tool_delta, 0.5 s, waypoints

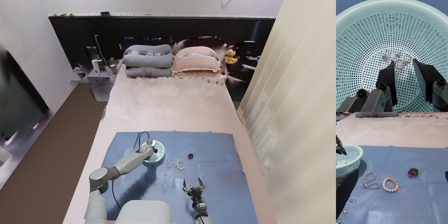R 161 1154 465, -10 24 97, 100 2 9, 100. L -119 1305 772, 10 85 51, 99 -1 -17, 22. Camera 1395, 0 73 69, 100 0 0

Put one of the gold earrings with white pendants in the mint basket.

L479494555500498502489
